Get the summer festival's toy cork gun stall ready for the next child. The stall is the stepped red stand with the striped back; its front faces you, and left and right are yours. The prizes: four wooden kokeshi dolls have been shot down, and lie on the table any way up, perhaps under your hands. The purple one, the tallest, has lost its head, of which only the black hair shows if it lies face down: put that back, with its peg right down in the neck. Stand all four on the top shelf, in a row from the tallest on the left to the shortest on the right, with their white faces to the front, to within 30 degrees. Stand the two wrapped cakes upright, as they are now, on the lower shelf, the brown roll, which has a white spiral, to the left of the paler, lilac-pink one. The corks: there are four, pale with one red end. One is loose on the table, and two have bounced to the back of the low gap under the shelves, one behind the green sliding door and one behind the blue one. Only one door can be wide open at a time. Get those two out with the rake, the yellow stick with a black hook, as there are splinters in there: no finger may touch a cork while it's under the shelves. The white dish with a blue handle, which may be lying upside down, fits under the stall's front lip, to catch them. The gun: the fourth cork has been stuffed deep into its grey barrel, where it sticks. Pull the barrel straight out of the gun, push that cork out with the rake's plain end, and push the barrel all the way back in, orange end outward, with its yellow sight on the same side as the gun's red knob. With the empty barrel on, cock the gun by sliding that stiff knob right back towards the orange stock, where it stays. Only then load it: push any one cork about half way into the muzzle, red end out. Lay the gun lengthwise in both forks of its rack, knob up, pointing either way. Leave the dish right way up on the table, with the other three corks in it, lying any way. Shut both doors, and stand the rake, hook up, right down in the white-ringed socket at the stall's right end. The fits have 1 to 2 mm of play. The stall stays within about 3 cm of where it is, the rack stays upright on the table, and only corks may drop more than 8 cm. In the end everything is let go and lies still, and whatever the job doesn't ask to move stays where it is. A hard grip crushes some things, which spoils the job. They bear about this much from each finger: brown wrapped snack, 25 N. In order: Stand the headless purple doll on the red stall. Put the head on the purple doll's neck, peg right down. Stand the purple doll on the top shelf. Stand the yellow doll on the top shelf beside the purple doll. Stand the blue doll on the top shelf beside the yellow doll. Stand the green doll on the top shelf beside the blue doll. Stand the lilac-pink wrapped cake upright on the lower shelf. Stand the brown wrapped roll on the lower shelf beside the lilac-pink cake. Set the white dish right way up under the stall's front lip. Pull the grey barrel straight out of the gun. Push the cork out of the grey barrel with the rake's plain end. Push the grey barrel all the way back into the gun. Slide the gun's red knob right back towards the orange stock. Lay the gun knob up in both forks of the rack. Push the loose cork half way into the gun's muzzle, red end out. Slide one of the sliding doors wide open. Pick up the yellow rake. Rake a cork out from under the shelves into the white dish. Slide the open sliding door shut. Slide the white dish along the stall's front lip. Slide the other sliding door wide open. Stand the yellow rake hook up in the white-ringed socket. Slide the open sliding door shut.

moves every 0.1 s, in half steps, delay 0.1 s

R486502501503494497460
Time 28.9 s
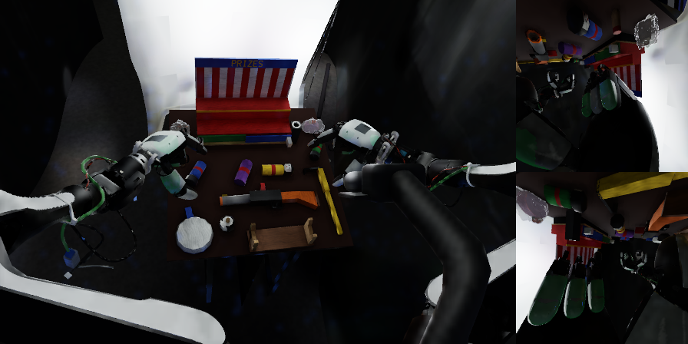C557 R568679375419544460553524419094 L484677359589544493511493599097

R469502503506490492460
R434504506511480483470
R407506507513470477486
R383508508519464474495
R373510508520460472500
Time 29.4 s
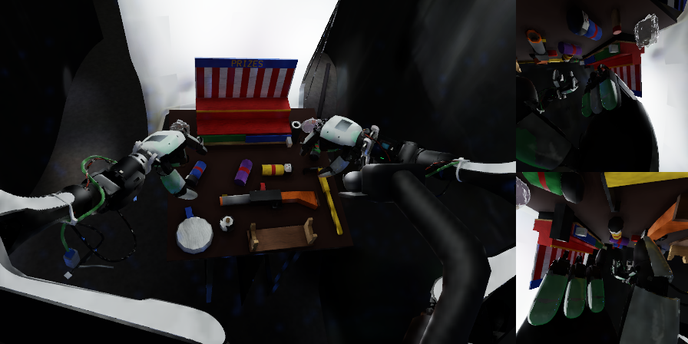C557 R557681376434558453568520429056 L484677359589544493511493599097

R374510506519462474500
R379508510521464474500
R390508509520468475500
R394506507520470478500
R397506507519470480500
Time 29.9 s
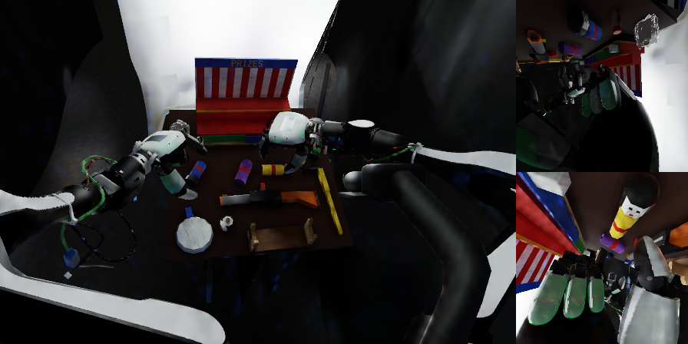C557 R534684377464577447588509453056 L484677359589544493511493599097

R397506507519468480500
R412502503517472483500
R426500499513478487500
R454498496507486495500
R476496498503494500500
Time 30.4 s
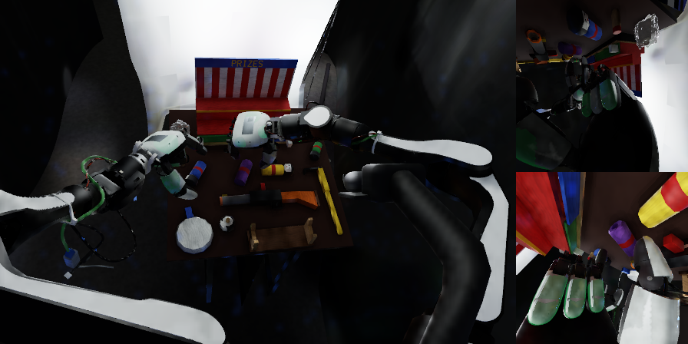C557 R517686378485586451596500471056 L484677359589544493511493599097

R491496498
R497496503
R497496503
R497496503
R499496502
hold
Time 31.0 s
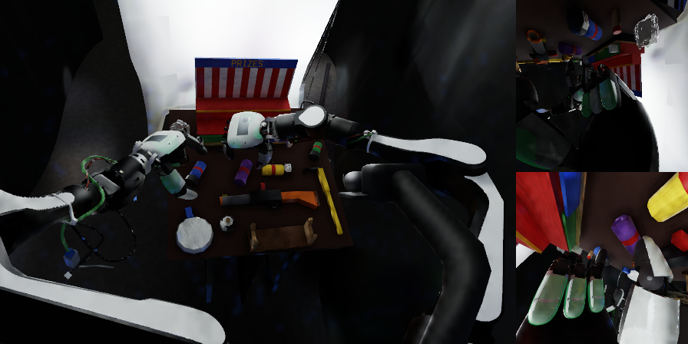C557 R515686378486586451596500472056 L484677359589544493511493599097

hold
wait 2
R498512499
R498526496
R499534494
R501538493
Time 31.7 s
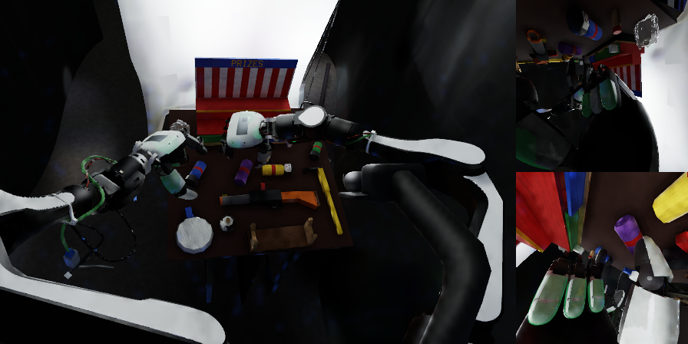C557 R514687379485587453596501473056 L484677359589544493511493599097

R499532494
R498526496
R498522496
R498516496
R500516497
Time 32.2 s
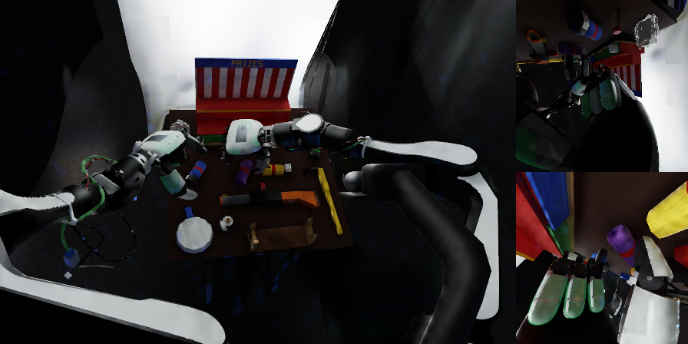C557 R514693378486587452596501472056 L484677359589544493511493599097

R500518497
R500520497
R500516497
R500510497
R500504497
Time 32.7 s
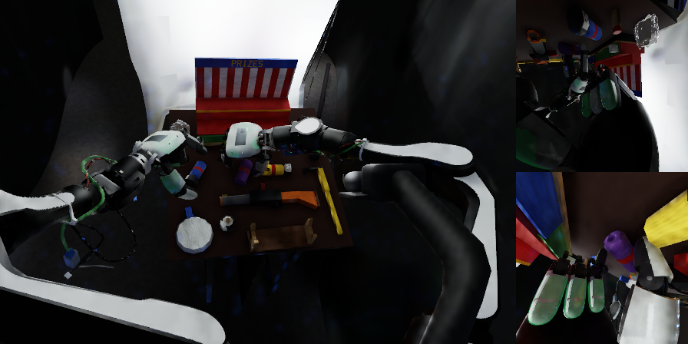C557 R514696378486586452596501472056 L484677359589544493511493599097

hold
hold
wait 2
R498502499500502500460
R500502500500502500460
R500502500500500500460
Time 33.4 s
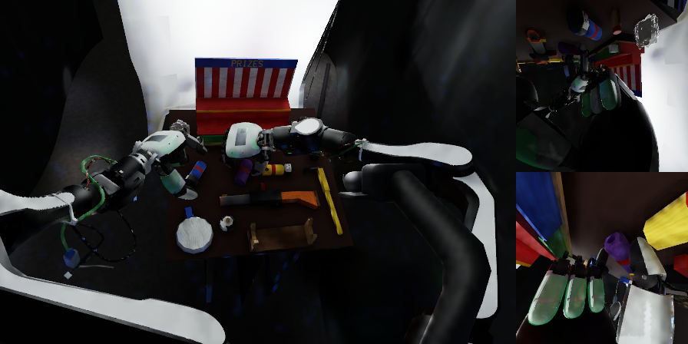C557 R515696378485587452596501472045 L484677359589544493511493599097

R500500500500500500475
R498500499500500500475
R498500499500500500475
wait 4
R500496500
R500492500
R502474501
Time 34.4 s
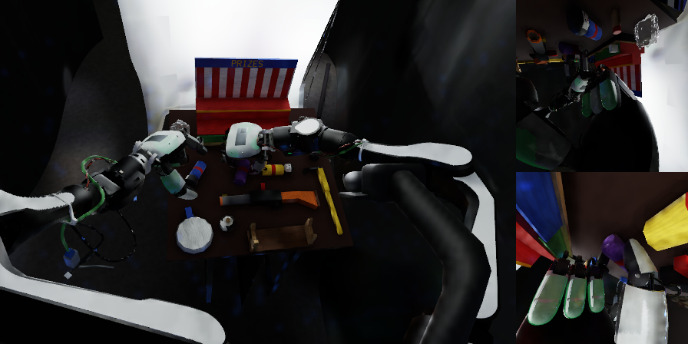C557 R515696378485587452596500471030 L484677359589544493511493599097

R502458501
R502452507507498501490
R507456516514498501490
R516452528534498499490
R523444539552500499490
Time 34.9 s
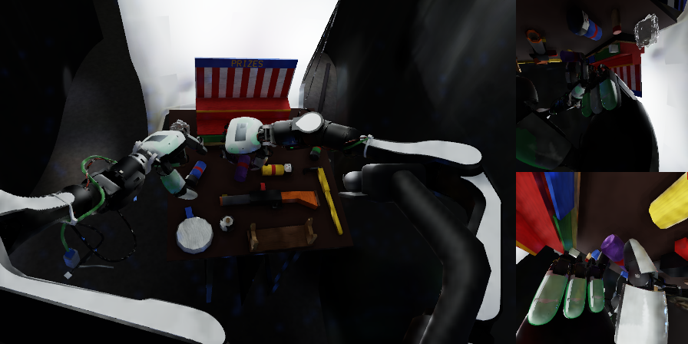C557 R514690378487588454596501473030 L484677359589544493511493599097

R526436547562496496490
R533438548562494491490
R534444551567504490490
R534448553574514491490
R531456551576514489490
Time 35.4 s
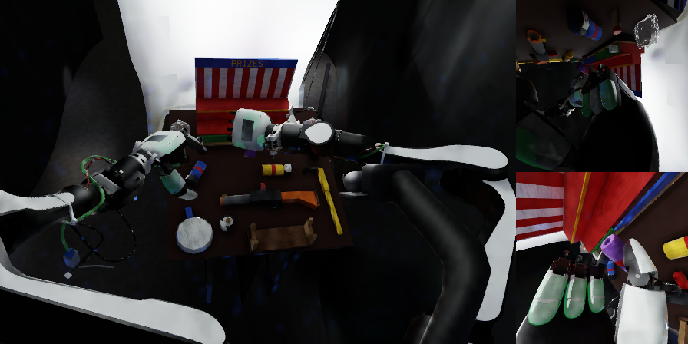C557 R519676390495600509597507478030 L484677359589544493511493599097

R531460554579510482490
R528468551572514478490
R523480547563516476490
R517492542560518474490
R516498541558520473490
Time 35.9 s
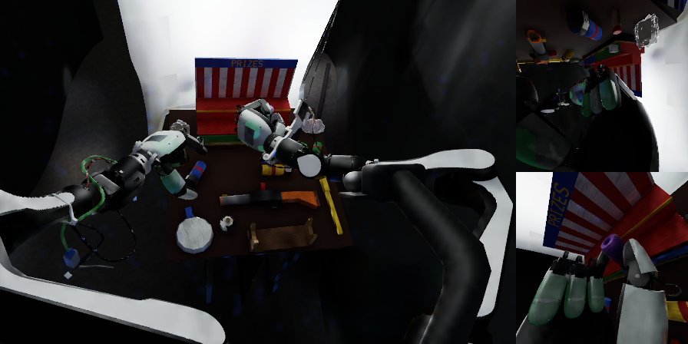C557 R526667402513579560596505473030 L484677359589544493511493599097

R509506530545516480490
R501510521530512486490
R495506509516506493490
R495502503506502499490
R497498500
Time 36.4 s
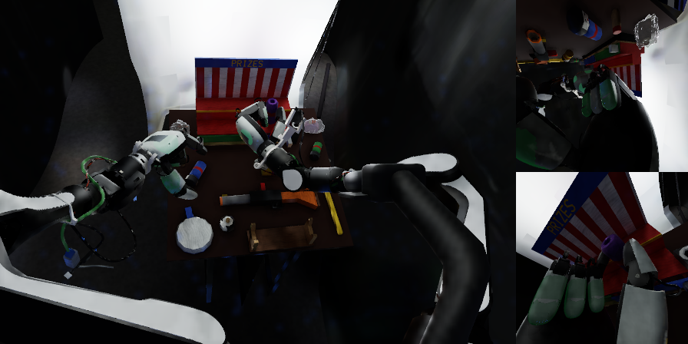C557 R530668409533551579592499462030 L484677359589544493511493599097

R499496502
R502494501
R502494501
R502496501
R502496501
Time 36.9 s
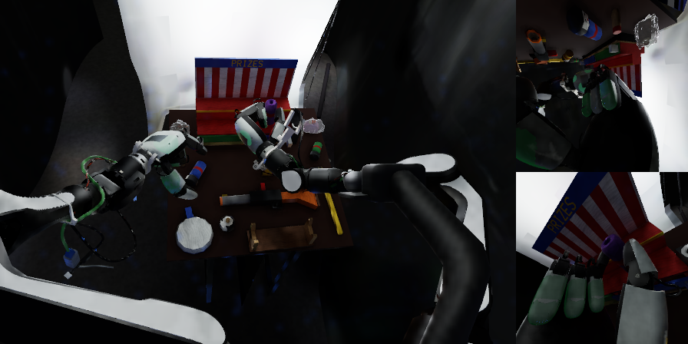C557 R529668409533551580593500462030 L484677359589544493511493599097

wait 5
R500508500499500502490
R501516498499500504490
R500514497
R500516497
R498520496497498500490
R501520496
R501520496499498502490
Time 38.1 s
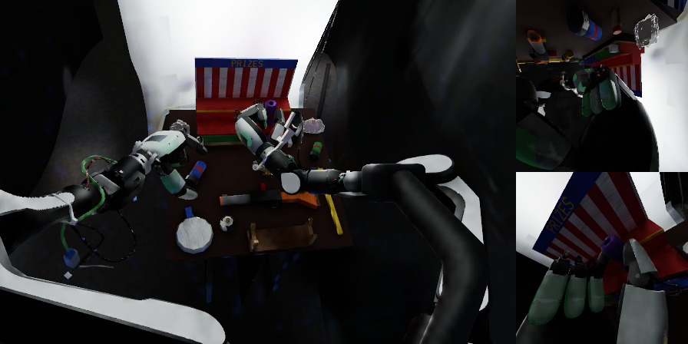C557 R529670409531552580593503462030 L484677359589544493511493599097

R500518497
R498516499
R498510499
R498506499
R500504497
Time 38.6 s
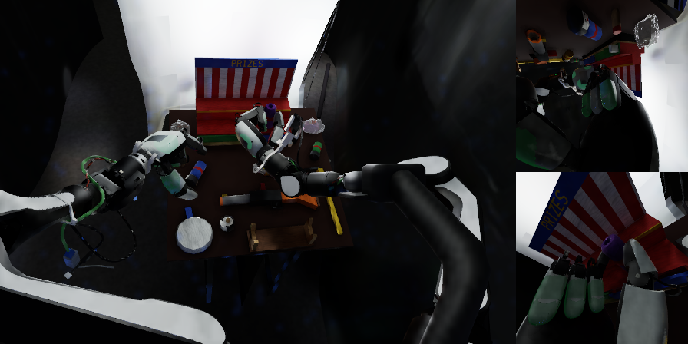C557 R530673409530552580593503463030 L484677359589544493511493599097

R501504498
R500504497
R501504498
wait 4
R500500500500500500534 L484492495
R500500500500500500534 L466484491
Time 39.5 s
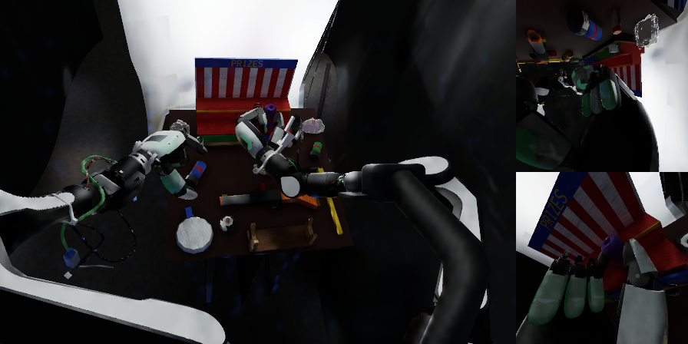C557 R530673408530552580593503463030 L483677358590544493511494599097

R500500500500500500529 L452480489
R500502500498500499517 L445478492
R500502500498500499511 L461486497
R500500500500500500507 L480494499
R495502491500500500506 L494498501
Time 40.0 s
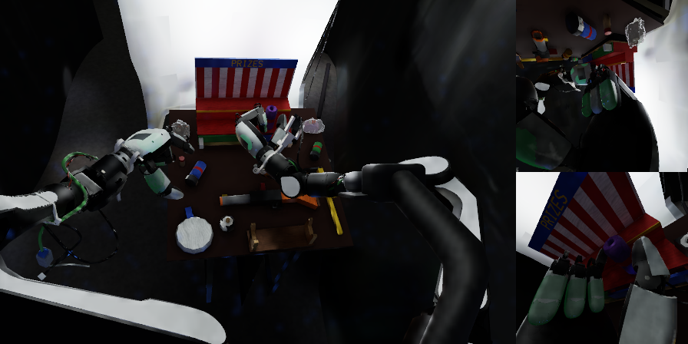C557 R530673408530552580593503463051 L476673356589544493511494599097

R492506481500500500505
R483512463499500502505
R474518446499500502505
R471516443497498500505
R473514450
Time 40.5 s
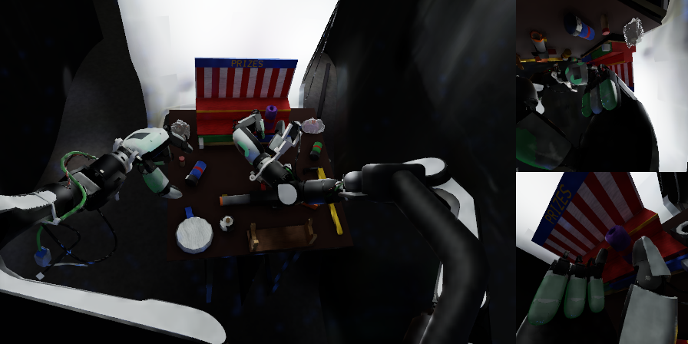C557 R528674402532551580592503462052 L475673357589545493511494599097

R478488454490504510500
R482466452483508515500
R473442429469512526500
R468422412462518534500
R462430392454522540500
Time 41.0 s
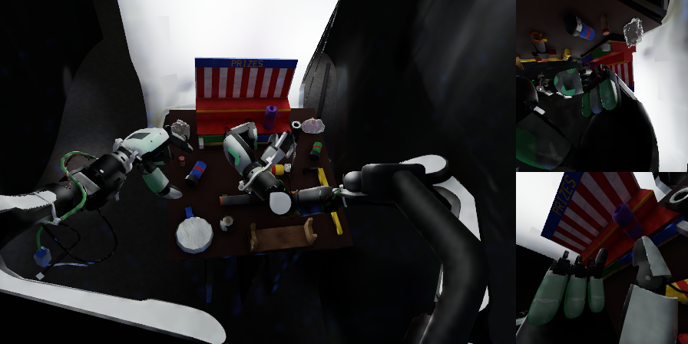C557 R523670389531567568589505454052 L475673357589545493511494599097

R455444378448522542500
R449478369445522543500
R445502365445520543500
R447534369449520538500
R451558373450520537500
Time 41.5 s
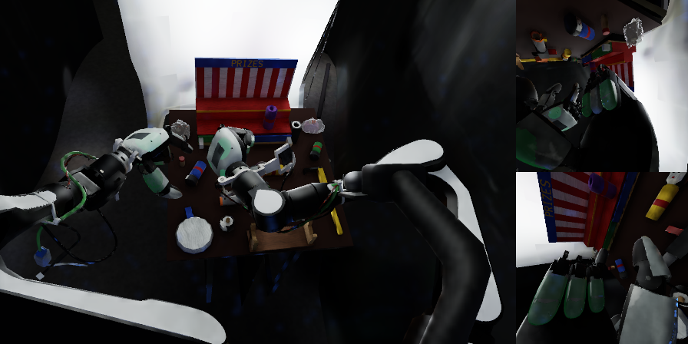C557 R514664361511596526573510432052 L475673357589545493511494599097

R455578387456518532500
R462588397460514527500
R475580423469510519500
R486562447478506511500
R493530477492502504500
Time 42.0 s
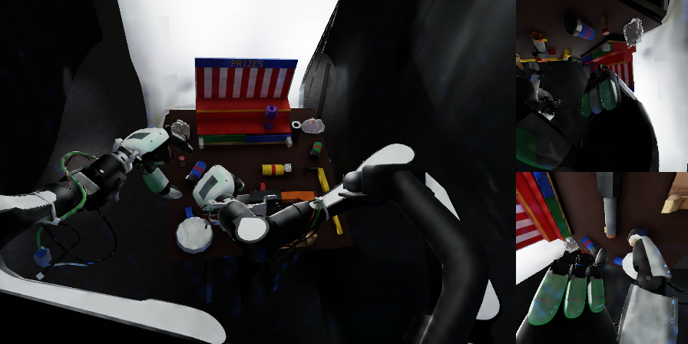C557 R506682338487599492560501420052 L475673357589545493511494599097

R498510493
hold
hold
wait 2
R497514500500498500500
R497526500500494500500
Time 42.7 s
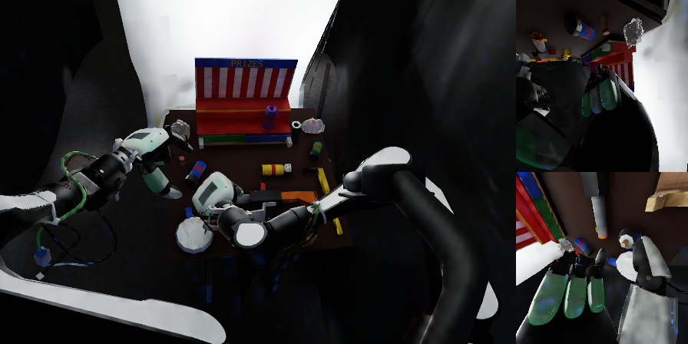C557 R505685336486598490560501420052 L475673357589545493511494599097

R498536499
R500536497
R500530500
R498522499498498499500
R500520497
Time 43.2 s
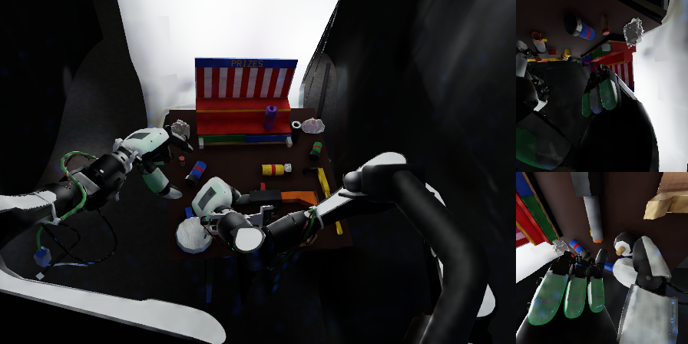C557 R505691337486599490562501421052 L475673357589545493511494599097

R500514497
R498514499
R498514499
R498518499
R500514497
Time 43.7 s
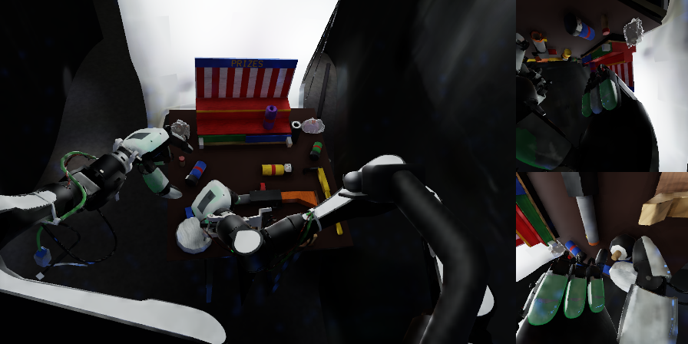C557 R505694337487599490562500422052 L475673357589545493511494599097

R500508497
hold
hold
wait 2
R500500500500498500460 L500500500500500500460
R502500501500498500460 L500500500500500500460
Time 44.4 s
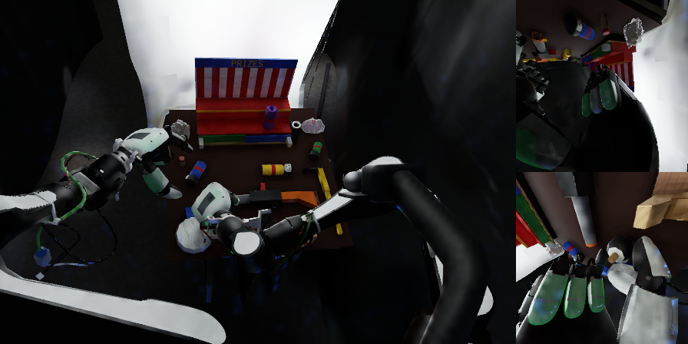C557 R505696336487599489562500422049 L475673357589545493511494599092

R502500501500500500460 L500500500500500500468
R502500501500500500470 L500500500500500500485
R502500501500500500470 L500500500500500500495
R500500500500500500470
hold
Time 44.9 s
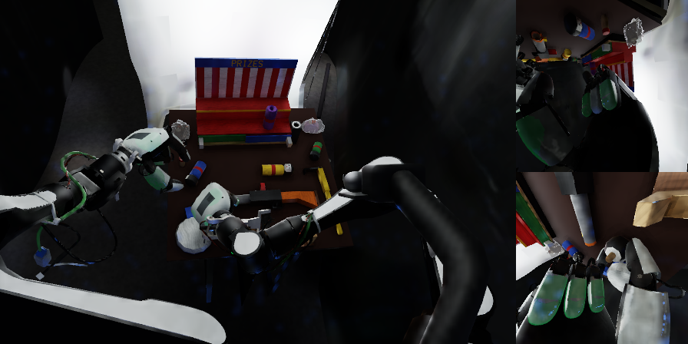C557 R504696336487599489563500422035 L475673357589545493511494599056

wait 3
L506498502492494494500
L510496503484486487500
R502494501 L522496508468474476500
R502488501 L531494510456468469500
R502470501 L537494512451466465500
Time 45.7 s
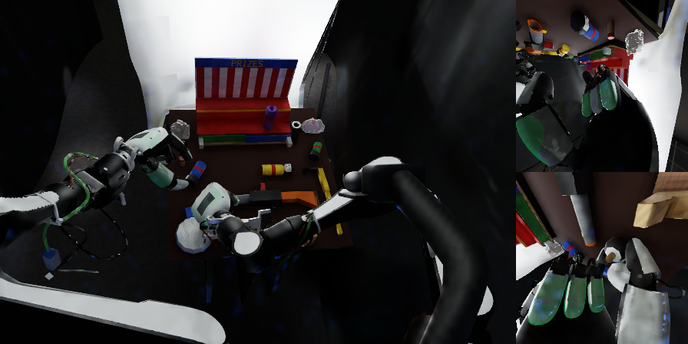C557 R505696336487599489563500422035 L478673357595533499499508600056

R500456500 L537494512449466464500
R498448496499500507490 L540494512449466461500
R500452490496502515490 L540496512450468460500
R512444476488510531490 L542494511445470460500
R520430470481518546490 L541496510442472463500
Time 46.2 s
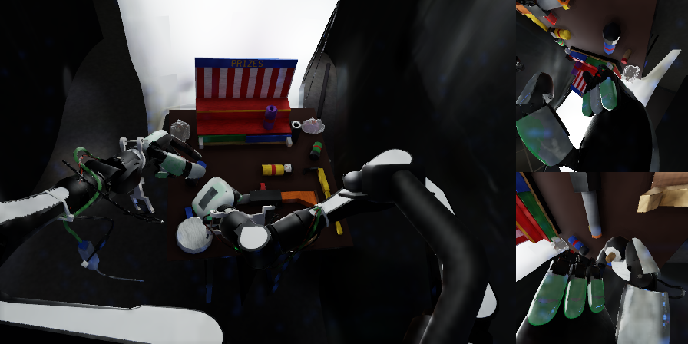C557 R505687333480597485562501421035 L485671361598503521481553582056

R528420481479526555490 L541494513441474465500
R531422497477534556490 L540498512443476469500
R532432518478540552490 L541494513440476466500
R530442532478544549490 L544494512438478468500
R527454550479548548490 L543494514437478470500
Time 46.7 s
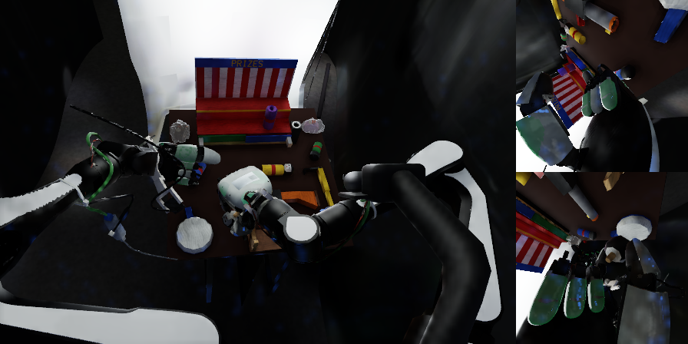C557 R507671329434571478538506408035 L494669364588491546488591540056

R525464564481552546490 L544496512437480472500
R521476582482556545490 L544496512436484474500
R517484594485556544490 L546494514435486476500
R512496613488558544490 L537494512450490482500
R510506627489558542490 L532496508463496488500
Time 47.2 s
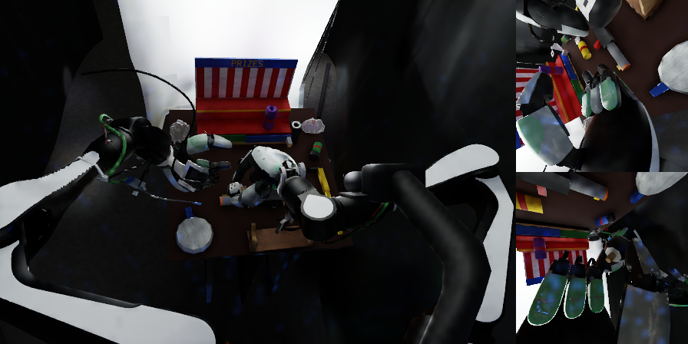C557 R509663344406533504494495400035 L502668367577503564507599487056

R508520636494556536490 L520498504481500495500
R503526639496554533490 L510500500494502498500
R497526606500540523490 L506500499
R490522572501526514490
R489512532501512506490
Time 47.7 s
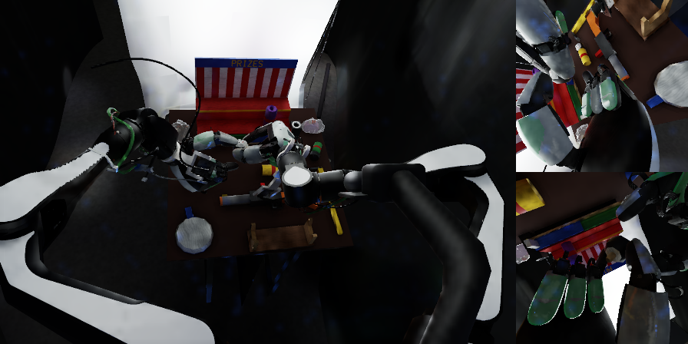C557 R511667374411506545455484412035 L505668368576507564511596476056

R488506508
R491500498
R494500498
R497498497
R497498497
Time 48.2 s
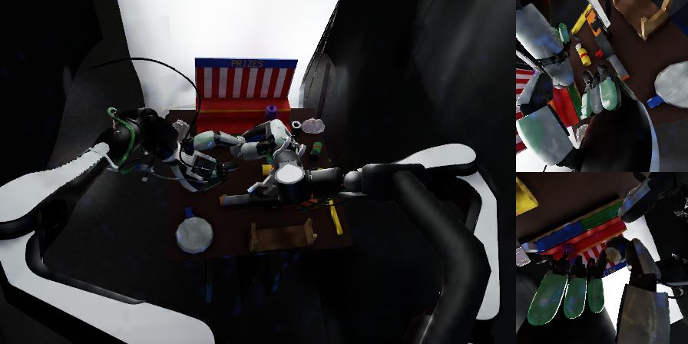C557 R510668377412505547453483413035 L505668368576507564511596476056

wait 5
L501500511494494501500
L503502525492488501500
L507504529493490499500
L511504527497494500500
L512504523
L510502519498498499500
